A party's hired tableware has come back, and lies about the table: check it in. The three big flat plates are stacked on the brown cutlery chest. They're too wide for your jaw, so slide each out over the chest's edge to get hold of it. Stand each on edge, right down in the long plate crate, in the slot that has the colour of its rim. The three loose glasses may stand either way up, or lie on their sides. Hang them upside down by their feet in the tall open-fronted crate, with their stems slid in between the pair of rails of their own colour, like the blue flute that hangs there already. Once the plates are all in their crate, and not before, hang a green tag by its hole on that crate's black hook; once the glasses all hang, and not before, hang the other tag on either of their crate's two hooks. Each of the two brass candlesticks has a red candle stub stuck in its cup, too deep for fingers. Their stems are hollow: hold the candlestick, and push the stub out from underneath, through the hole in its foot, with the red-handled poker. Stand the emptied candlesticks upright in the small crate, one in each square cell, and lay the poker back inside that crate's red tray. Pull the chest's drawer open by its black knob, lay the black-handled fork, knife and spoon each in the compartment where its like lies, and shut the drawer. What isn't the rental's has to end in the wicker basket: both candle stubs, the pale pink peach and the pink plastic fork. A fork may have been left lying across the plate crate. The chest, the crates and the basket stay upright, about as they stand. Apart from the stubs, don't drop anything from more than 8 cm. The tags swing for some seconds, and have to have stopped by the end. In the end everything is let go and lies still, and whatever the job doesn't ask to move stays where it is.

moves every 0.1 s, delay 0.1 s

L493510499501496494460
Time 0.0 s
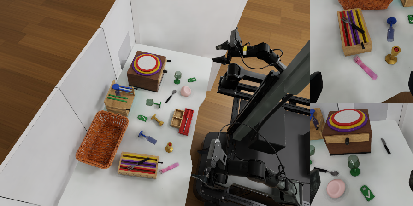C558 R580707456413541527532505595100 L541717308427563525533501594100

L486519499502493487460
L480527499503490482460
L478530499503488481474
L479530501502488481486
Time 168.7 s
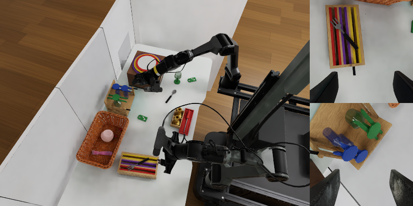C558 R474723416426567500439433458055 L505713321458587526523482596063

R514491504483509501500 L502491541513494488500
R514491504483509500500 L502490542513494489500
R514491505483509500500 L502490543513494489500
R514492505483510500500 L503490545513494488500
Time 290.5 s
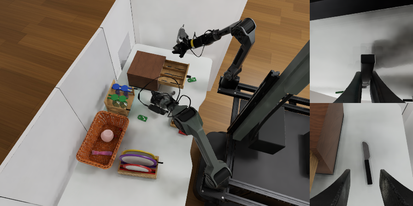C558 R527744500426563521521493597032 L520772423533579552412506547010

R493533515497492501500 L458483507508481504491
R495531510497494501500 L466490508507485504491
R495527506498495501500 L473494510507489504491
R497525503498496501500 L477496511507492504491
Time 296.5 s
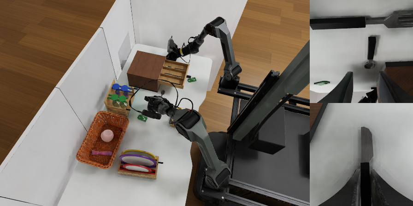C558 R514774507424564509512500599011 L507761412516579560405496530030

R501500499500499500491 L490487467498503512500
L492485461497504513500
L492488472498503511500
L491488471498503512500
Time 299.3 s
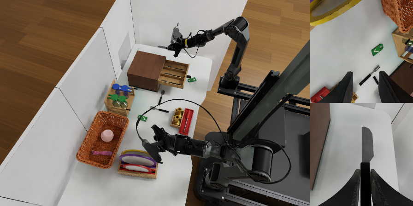C558 R520743504427561531523478595011 L501725338463582543441443557030

R505485480500504500491 L499484467493503512500
R507485476499505500491 L499480462492503514500
R504489482499503500491 L499485474494503511500
R505490482498502500491 L500484475494502511500
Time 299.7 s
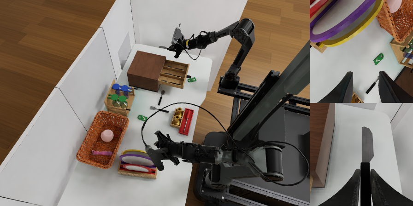C558 R521739498429561535527478594011 L501720327454580538449441563030

R506489479498502500491 L501482471493502512500
R507488476497502500491 L501479467492502514500
R508488471496501501491 L500485478494502510500
R510489467495500502491 L499493491497502505500
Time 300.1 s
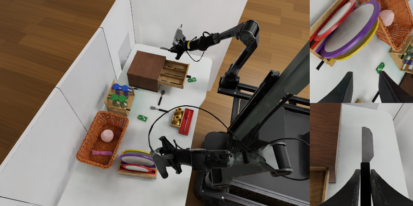C558 R523736492430562535529480594011 L502714317444576533458439567030

R511491463494499502491 L499498498
R511494462493498502491 L498499500
R510497460493498503491 L498499500
R510499459493498504490 L497498500
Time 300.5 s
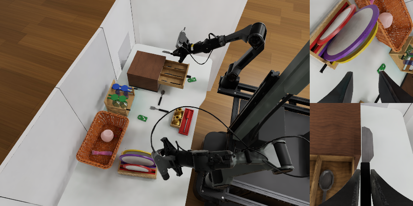C558 R527734481428563530528487595011 L503713316443575533460440569030

R509500459493499504490 L497498500
R507500463494500504490 L497499500
R504498471496500503490 L498499499
R503499477497501501490 L498499499
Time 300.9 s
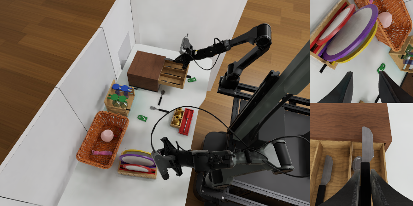C558 R530735468426563523526496596011 L503713316443575533461439569030

R502500481 L498499499
R502502484498500500490 L498499500
R502502486
R501501488498500500490
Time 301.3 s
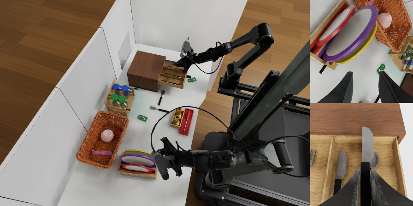C558 R530737462426564522527498596011 L502713316443575533461439569030

R501500489
R501501489
R501501490498500500490
R501501490
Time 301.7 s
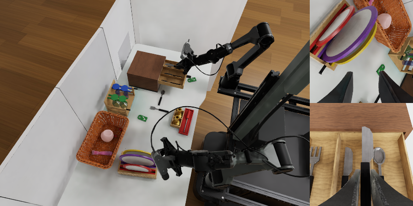C558 R531737459426564522528499596011 L502713316442575533461439569030

R501501493
R500500495
R500499496
R500499497
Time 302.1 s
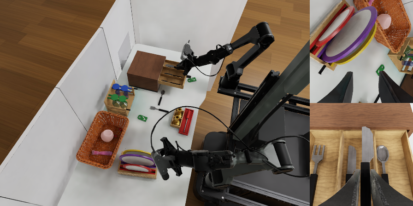C558 R531738458427564522528500596011 L502713316442575533461439569030

R500500497
R500500497
R500499497
R500499498
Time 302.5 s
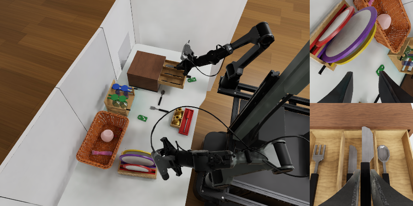C558 R531738458427565521528500596011 L502712316442575533461439569030

hold
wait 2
R499503498500499499490
R498508497
R498513498
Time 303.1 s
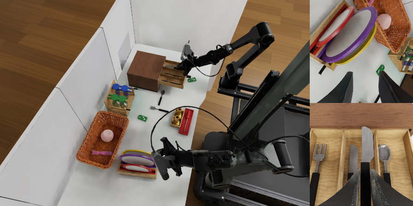C558 R531738457427565521527500596011 L502713316442575533461439569030

R499518499
R499519500
R499517500
R499514500
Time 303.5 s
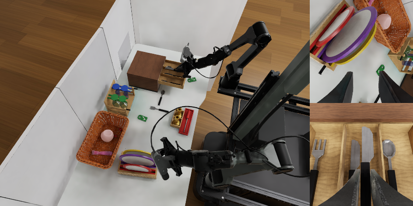C558 R531742456427565520527501596011 L502713316442575533461439569030

R499509500
R499509500
R499510500
R499511500
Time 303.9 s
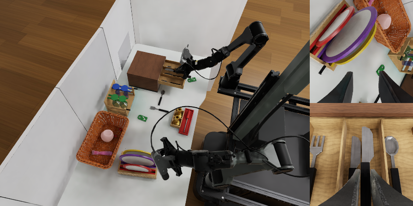C558 R531745456427565520527501596011 L502713316442575533461439569030

R499511500
R500509501
R500506501
R500504501
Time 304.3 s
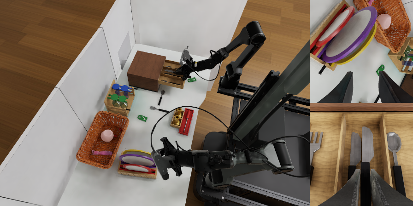C558 R531747456427565520527501596011 L502713316442575533461439569030

R500503501
R500503501
R500503501
R500503501
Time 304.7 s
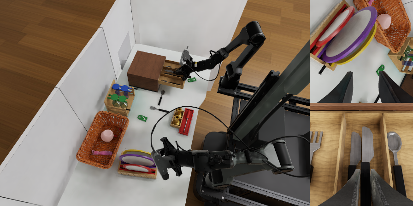C558 R531748456427565520527501596011 L502713316442575533461439569030

hold
hold
hold
hold
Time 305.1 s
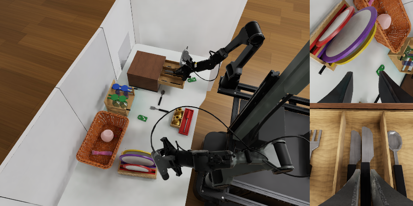C558 R531748456427566520527500596011 L502713316442575533461439569030

R500500500499499500514
R500500500499499500507
R500500500499499500505
hold
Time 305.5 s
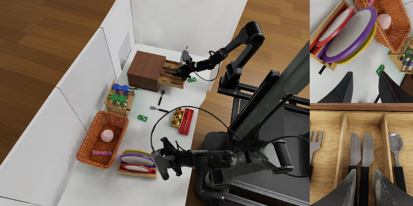C558 R530748456426565520526500597019 L502713316442575533461439569030

hold
hold
hold
hold
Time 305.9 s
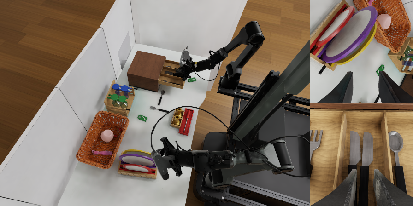C558 R530748456427566519526500597018 L502713316442575533461439569030

hold
R500491500
R500483501501501500500
R500477501
